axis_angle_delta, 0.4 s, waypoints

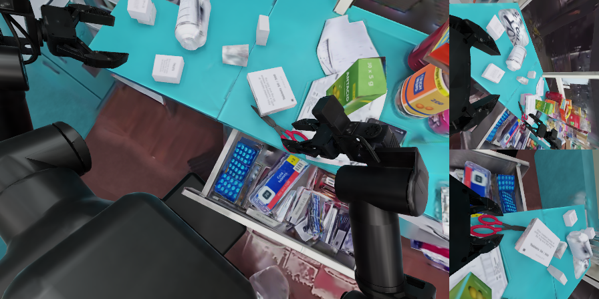R 438 -6 47, -8 54 -84, 99 15 0, 53. L 266 444 196, 75 -30 -59, -37 -93 0, 103. Camera 180 10 668, 14 14 -98, 71 -70 0

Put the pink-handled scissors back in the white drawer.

right position: 0.1 0.3 -0.3; rotation: -0.32 -0.13 -0.94 2.1; gripper: 5.5
